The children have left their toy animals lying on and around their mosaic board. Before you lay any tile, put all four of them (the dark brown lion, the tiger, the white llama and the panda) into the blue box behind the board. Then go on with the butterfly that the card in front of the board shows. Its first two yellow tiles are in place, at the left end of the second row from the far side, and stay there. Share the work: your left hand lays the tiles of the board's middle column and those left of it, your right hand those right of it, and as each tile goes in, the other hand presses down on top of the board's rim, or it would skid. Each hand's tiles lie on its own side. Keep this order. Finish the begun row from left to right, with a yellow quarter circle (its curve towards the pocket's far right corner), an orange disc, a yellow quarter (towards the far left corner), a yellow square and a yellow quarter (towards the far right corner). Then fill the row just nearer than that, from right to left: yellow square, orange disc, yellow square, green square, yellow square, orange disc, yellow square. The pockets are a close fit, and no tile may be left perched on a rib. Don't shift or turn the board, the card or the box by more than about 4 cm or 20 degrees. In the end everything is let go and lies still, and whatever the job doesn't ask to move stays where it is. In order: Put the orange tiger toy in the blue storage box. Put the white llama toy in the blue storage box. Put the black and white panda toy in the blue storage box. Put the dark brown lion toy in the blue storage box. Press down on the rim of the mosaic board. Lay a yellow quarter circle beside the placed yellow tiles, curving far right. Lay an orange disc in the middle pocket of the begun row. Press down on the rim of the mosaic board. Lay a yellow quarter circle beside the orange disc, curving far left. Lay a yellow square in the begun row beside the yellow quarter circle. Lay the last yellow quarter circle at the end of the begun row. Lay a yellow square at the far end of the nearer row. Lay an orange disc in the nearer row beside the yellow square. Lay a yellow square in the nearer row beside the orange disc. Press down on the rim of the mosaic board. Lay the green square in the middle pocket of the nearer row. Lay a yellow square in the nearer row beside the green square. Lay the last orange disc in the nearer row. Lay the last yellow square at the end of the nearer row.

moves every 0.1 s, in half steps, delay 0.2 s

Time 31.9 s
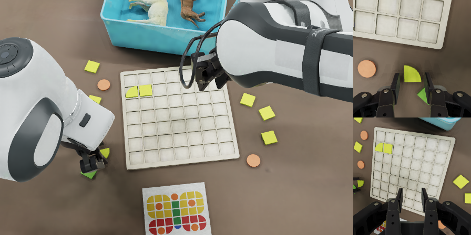C562 R514695357467594499591533524023e590581266 L463715338519598504526499403038e405577257

R543566404490520505491 L498504498
R534556427492516505500 L498504498
R524542452496512502500 L498504496
R518530471498510502500 L498504496
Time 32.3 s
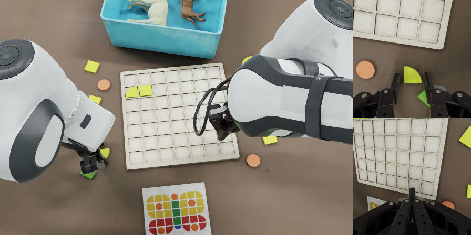C562 R519706343464593495592536515000e590579261 L463716338519598504526499403038e406577258

R511518483500508502500 L496504494
R505512490500506504500 L496506494
R503508492500506504500 L494506494
R504506494500506504500 L494504494
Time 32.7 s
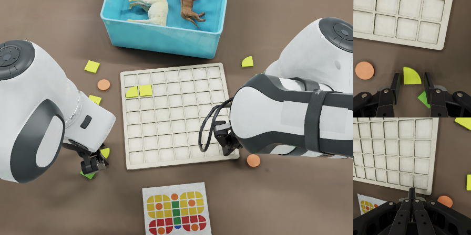C562 R521711339465593495593536512000e589579260 L463716338519598504526499403038e406577258

R504504494500506504500 L494506494
R502504494500506504500 L494506494
R502504494500506502500 L494506494
R503504492500506502500 L493506492
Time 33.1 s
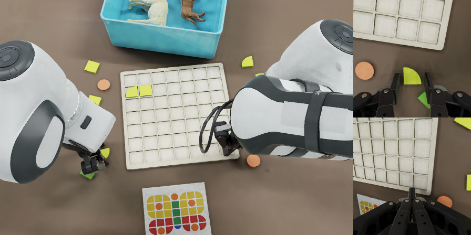C562 R521711339464593495592536512000e589579260 L463716338519598504526499403038e406577258

R504504494 L493506492
R504502496 L493504492
R506498498 L493504492
R504496500 L493504492
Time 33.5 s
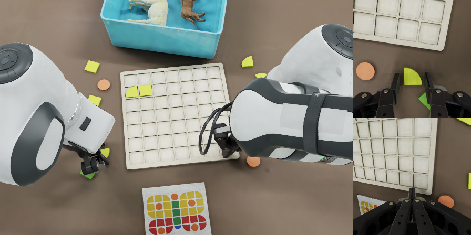C562 R521712338463593496592537510000e589579260 L463716338520598505526500403038e406577258

R504496502 L493504492
R502494500 L493504492
R502494500 L493504492
R500494498 L493504492
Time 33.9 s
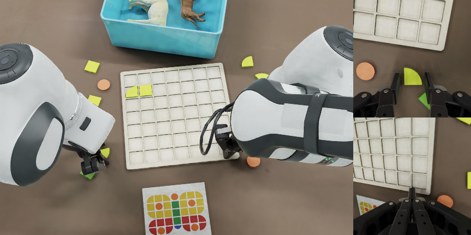C562 R522712338463593496592537510000e589579260 L463716338520598505526500403038e406577258

R500496498 L493504492
R502496498 L493504492
L493504492
L493504492
L493504492
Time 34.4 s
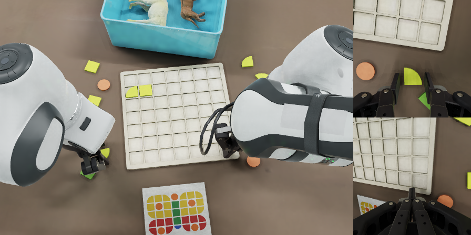C562 R521711338463593497592537510000e589579260 L463716338520598505526500403038e406577258

L493504492
L493504492
L493504492
L493504492
L493504492
R500502500 L493504492
R500504500 L493502492
R500506500 L493500492
R500510500 L496496494
R500512500 L496494494
R500516500 L496490496
R498518502 L498486496
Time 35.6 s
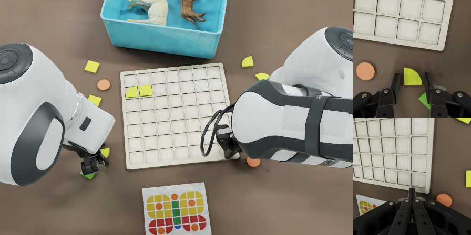C562 R522712337464593496593537510000e589579259 L463716338520598505526500403038e406577258

R498522502 L496486496
R498524502 L496484496
R498524502 L496484496
R498526502 L496484494
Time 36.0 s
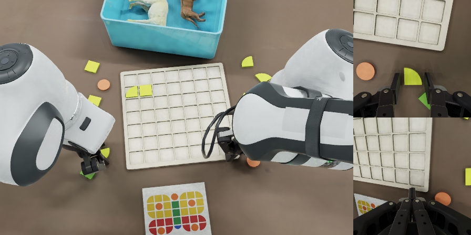C562 R523713336464593496593536510000e589579259 L463716338520598505526500403038e406577258

R496524502 L496486494
R494524504 L496488494
R492522505 L496488496500500502517
R490520507 L496490498500500502517
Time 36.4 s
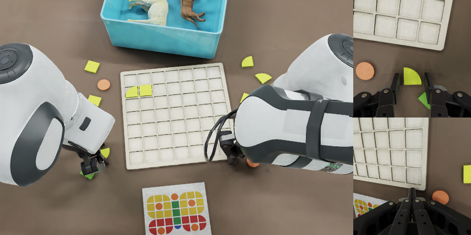C562 R524714335464593496593536510000e589579259 L463716338520598505526499403038e406577258

R490518507 L498490502502498502515
R490518507 L498490504
R490518507 L500488504
R490518507 L500488506
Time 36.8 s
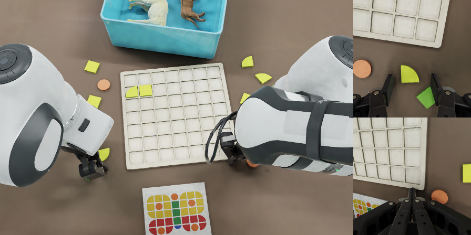C562 R524714335464593496593537510000e589579259 L463716337519598504525499403055e405577258

R492518505 L500488504
R494518502 L500492502
R494518502 L500496500
R494518502
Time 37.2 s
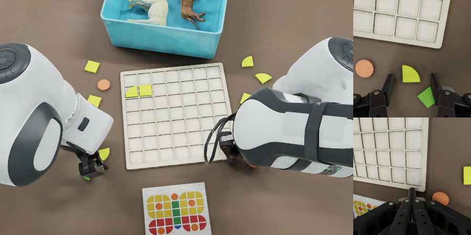C562 R524714336464593497593536510000e589579259 L463715338520598505526500403054e405577257

R494518500
R494518500
R494518500
R494518500
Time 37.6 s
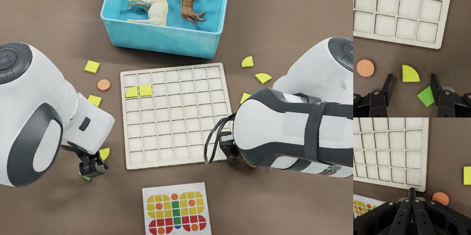C562 R524714336464593497593536510000e589579259 L463715337519598506526500404054e405577256

R494518500
R494518500
R494518500
R494518500
R494518500
R494518500
R494518500 L500502502
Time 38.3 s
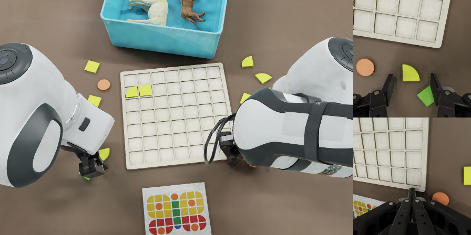C562 R524714336464593497593536510000e589579259 L462715337519598505527500404054e405577256

R494518500 L500504502
R494518500 L500504502
R494518500 L500504502
R494518500 L500504502
R494518500 L500504502
R494518500 L500504502
R494518500 L502504502
R494518500 L502504502
R494518500 L502504502
R494518500 L502504502
R494518500
R494518500
R494518500
R494518500 L502498504
R494518500 L502498504
R494518500 L502498504
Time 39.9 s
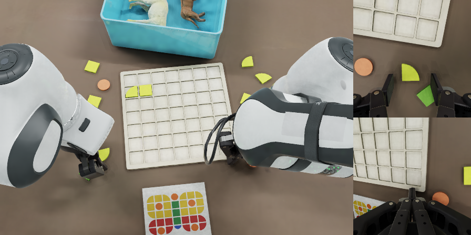C562 R524714336464593497593536510000e589579259 L462715337518598505527500404054e405577256

R494518500 L502498504
R494518500
R494518500
R494518500
R494518500
R494518500
R494518500 L500500500498502498460
R494518500 L500498500498500498460
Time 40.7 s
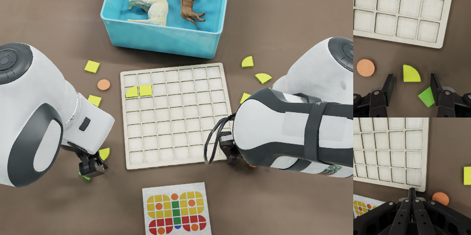C562 R524714336464593497593536510000e589579259 L463715338519598506526501404054e405577257

R494518500 L500498500498500498460
R494518500 L500498498498500500463
R494518500 L502496496498500500478
R494518500 L497500492498500500490
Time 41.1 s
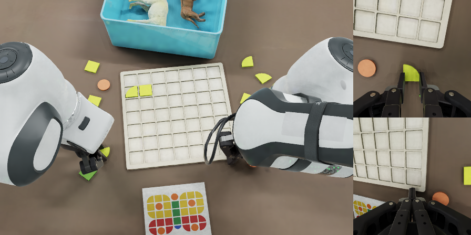C562 R524714336464593497593536510000e589579259 L463715338519598506526501403017e405577257

R494518500 L498496494
R494518500 L498490496
R494518500 L500480498
R494518500 L502468500500496500500
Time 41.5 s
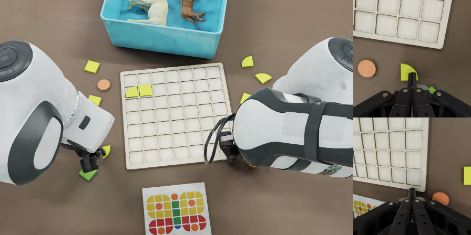C562 R524714336464593497593536510000e589579259 L463715338519598505526500403000e405577257

R494518500 L511456509498484500500
R494518500 L516448519496472500500
R494518500 L527444536492452503500
R494518500 L538446549488436507500
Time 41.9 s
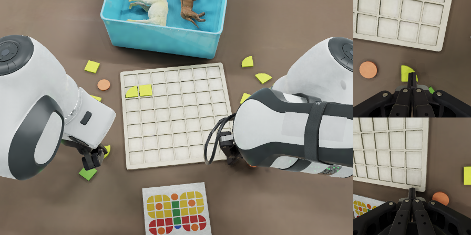C562 R524714336464593497593536510000e589579259 L464713339520598504528498404000e405577257

R494518500 L555456568485414509500
R494518500 L568470579483404507500
R494518500 L559488566486424505500
R494518500 L566502569484420505500
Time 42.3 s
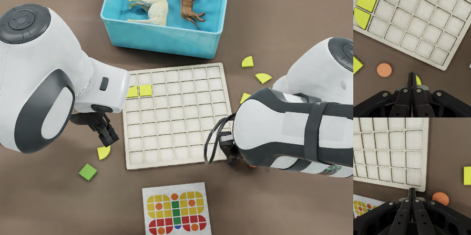C562 R524714336464593497593536510000e589579259 L469705346516599505558494419000e406578258

R494518500 L548508550488440503500
R494518500 L559504560486426505500
R494518500 L550500546490442505500
R494518500 L559498558488428505500
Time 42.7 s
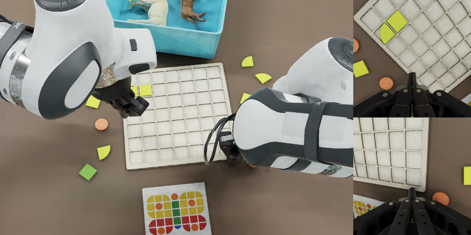C562 R524714336464593497593536510000e589579259 L476704355513599503584491446000e409579269

R494518500 L567498567488418507500
R494518500 L567506567488416507500
R494518500 L569514563490424507500
R494518500 L560522548492442505500
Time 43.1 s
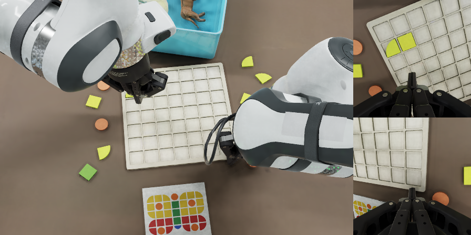C562 R524714336464593497593536510000e589579259 L482704364509600502598492480000e411582280

R494518500 L547526533494458504500
R494518500 L533524517498474502500
R494518500 L523518508500486502500
R494518500 L516508501502492504500
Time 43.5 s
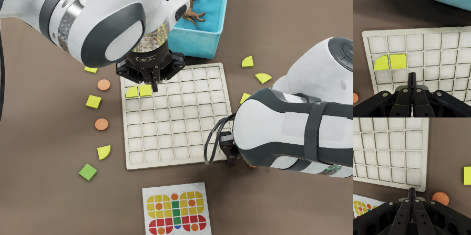C562 R524714336464593497593536510000e589579259 L489709371507600499599493510000e414587292

R494518500 L514500501504494504500
R494518500 L514494501504496502500
R494518500 L516492499504496502500
R494518500 L514492499504496502500
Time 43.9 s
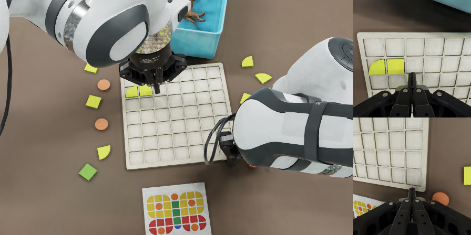C562 R524714336464593497593536510000e589579259 L489711372506600498599494512000e415589294

R494518500 L514492499
R494518500 L514492499
R494518500 L508494499
R494518500 L502496500
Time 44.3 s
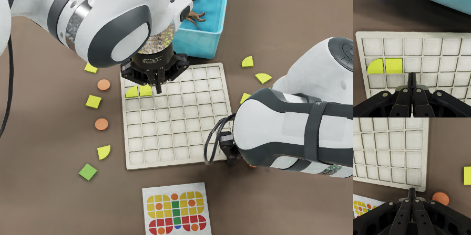C562 R524714336464593497593536510000e589579259 L490710371506600499599494513000e415589294

R494518500
R494518500 L496500500
R494518500
R494518500
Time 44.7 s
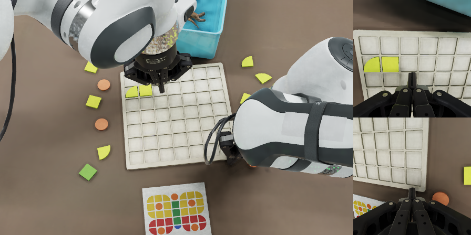C562 R524714336464593497593536510000e589579259 L491710372506600500599494514000e416589294

R494518500
R494518500
R494518500 L498494498500502500500
R494518500 L498490496502504500500
R494518500 L489486487502516498500
R494518500 L480480477504528498500
R494518500 L465478457506550496500
R494518500 L449476440508566493500
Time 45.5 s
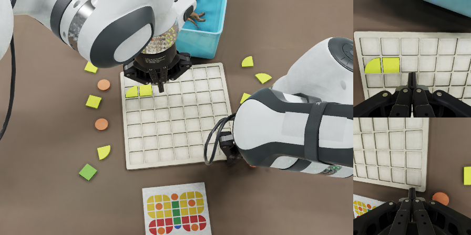C562 R524714336464593497593536510000e589579259 L491710372506600500599494511000e415588293

R494518500 L429478417509586489500
R494518500 L417482406511598489500
R494518500 L426488421511576491500
R494518500 L422492420513578493540
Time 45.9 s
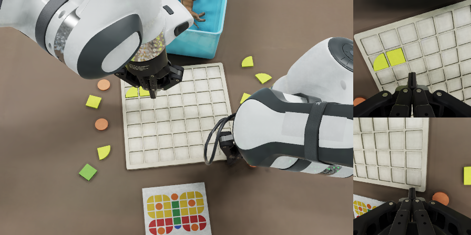C562 R524714336464593497593536510000e589579259 L487707366509600501597492477000e413585287

R494518500 L441494438512558495540
R494518500 L438496431513570493540
R494518500 L450496446512556493540
R494518500 L441502436515570493528
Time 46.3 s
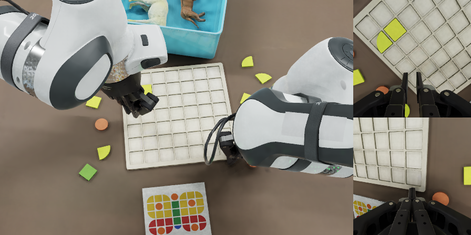C562 R524714336464593497593536510000e589579259 L477707355512599501579491439026e410580272

R494518500 L430504429519580492516
R494518500 L430512429519580492505
R494518500 L432516431520572494500
R494518500 L448520446518554495500
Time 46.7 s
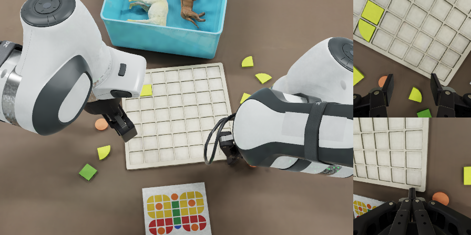C562 R524714336464593497593536510000e589579259 L470708346516599502549493413054e408578263

R494518500 L463524459514538495500
R494518500 L476524474510522495500
R494518500 L485524485506512496500
R494518500 L491518493504506496500
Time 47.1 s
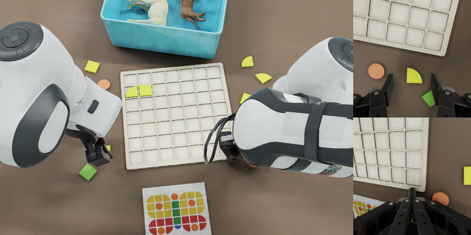C562 R524714336464593497593536510000e589579259 L464712340517598504527499404054e406578256

R494518500 L494516496504504496500
R494518500 L496512498
R494518500 L498512498
R494518500 L498512498
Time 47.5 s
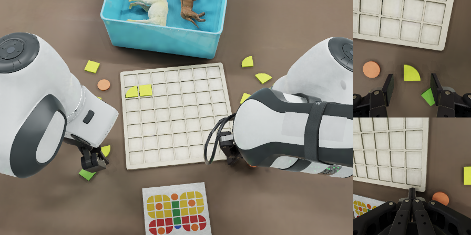C562 R524714336464593497593536510000e589579259 L463713339517598505525500403054e406577256

R494518500 L498510498
R494518500 L498510498
R494518500 L498510498
R494518500 L498510498
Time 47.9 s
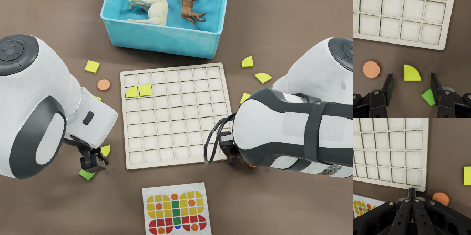C562 R524714336464593497593536510000e589579259 L463714339517598505525501403054e406577256

R494518500 L500508498
R494518500
R494518500
R494518500
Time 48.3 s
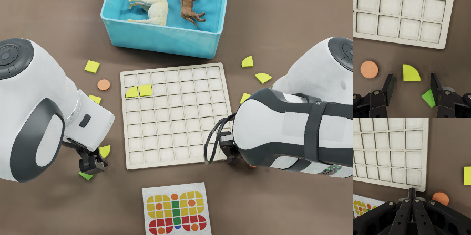C562 R524714336464593497593536510000e589579259 L463715339519598505525501403054e406578257

R494518500
R494518500
R494518500
R494518500
R494518500
R494518500
R494518500
R494518500 L500500502
R494518500 L500502502
R494518500
R494518500
R494518500
R494518500
R494518500
R494518500
R494518500
R494518500
R494518500
R494518500
R494518500
R494518500
R494518500
R494518500
R494518500
R494518500 L500498502500500500460
R494518500 L500496500498500500460
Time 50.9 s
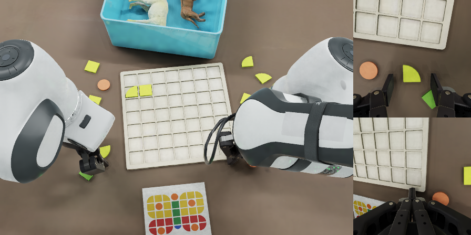C562 R524714336464593497593536510000e589579259 L463715339519598505525501403054e406578258

R494518500 L500496500498500500460
R494518500 L500498500498500500463
R494518500 L500498498498500500478
R494518500 L500498496498500500477
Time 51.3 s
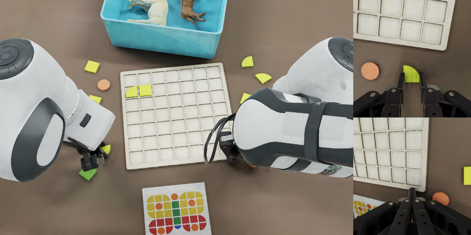C562 R524714336464593497593536510000e589579259 L463715340519598506525501403023e406578258

R494518500 L498494496498500500477
R494518500 L498490496
R494518500 L500480498498498500490
R494518500 L500468500
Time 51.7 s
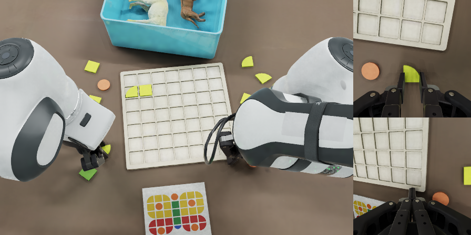C562 R524714336464593497593536510000e589579259 L463715339519598505525500403023e406578258

R494518500 L507458510496484500490
R494518500 L511450517496472502490
R494518500 L523448534492450505490
R494518500 L532450546489436509490
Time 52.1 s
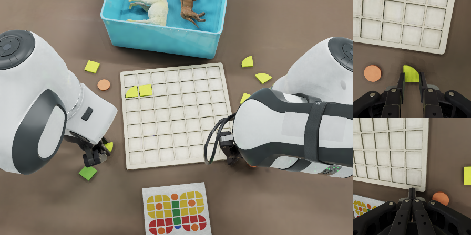C562 R524714336464593497593536510000e589579259 L465712341521598503529497404023e406578258

R494518500 L545460565485414511490
R494518500 L554474576483404511490
R494518500 L545492565485424509490
R494518500 L552504570485422509490
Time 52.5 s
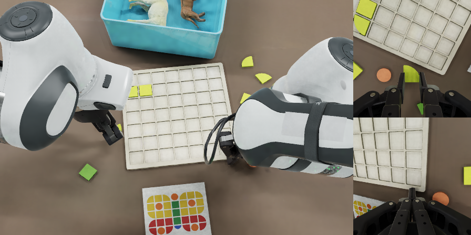C562 R524714336464593497593536510000e589579259 L471705347518598504557493418023e407578259

R494518500 L536510555487440507490
R494518500 L547506565487426509490
R494518500 L536504551490440507490
R494518500 L547502561491428509490
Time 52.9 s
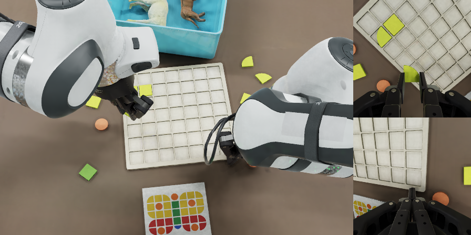C562 R524714336464593497593536510000e589579259 L478704355514599503583490446023e410579270

R494518500 L553504568489418511490
R494518500 L555510568489418511490
R494518500 L557516566491424511490
R494518500 L544526553493442509490
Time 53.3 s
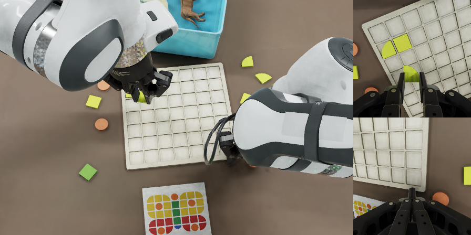C562 R524714336464593497593536510000e589579259 L485704365510599501598490486023e411583283

R494518500 L531530542497458508490
R494518500 L516526527499474508490
R494518500 L507520515503486508490
R494518500 L501510508505492508490
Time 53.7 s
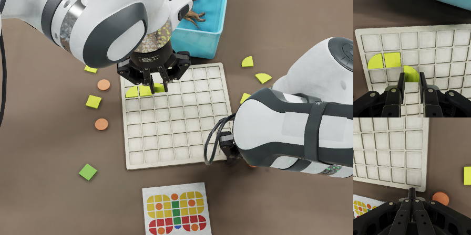C562 R524714336464593497593536510000e589579259 L491708370509600499599491509023e414587292

R494518500 L498502506505494508490
R494518500 L498496506506496506490
R494518500 L498494506506496506490
R494518500 L498494506506496506490
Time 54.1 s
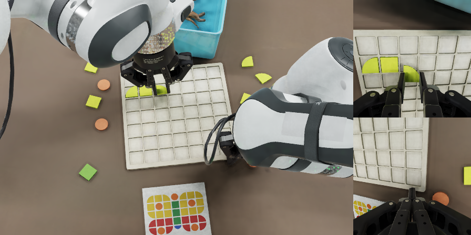C562 R524714336464593497593536510000e589579259 L492711371509600498599492512023e415589295

R494518500 L498494506506496506490
R494518500 L500494506504498506490
R494518500 L500496504
R494518500
